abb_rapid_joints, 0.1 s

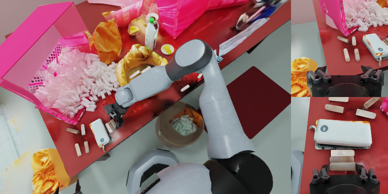R joints -145 -65 79 92 71 -21 -24, 440 18 24, 1 44 -90, 100 -3 0, 64. L joints 122 -70 -71 -136 -26 30 29, 291 329 132, 76 -22 -61, -28 -96 0, 90. Camera 173 -32 907, 31 -23 -92, -59 -81 0
T_ROB_R: MoveAbsJ [-145.0,-65.3,78.7,91.8,71.1,-20.9,-24.0], vmax, fine, tool0;
T_ROB_R: g_MoveTo 64.0;
T_ROB_L: MoveAbsJ [122.2,-70.0,-71.1,-136.3,-26.0,30.1,28.7], vmax, fine, tool0;
T_ROB_L: g_MoveTo 89.8;

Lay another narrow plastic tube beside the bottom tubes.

T_ROB_R: MoveAbsJ [-146.2,-65.9,78.4,90.7,70.6,-20.4,-23.7], vmax, fine, tool0;
T_ROB_R: g_MoveTo 54.4;
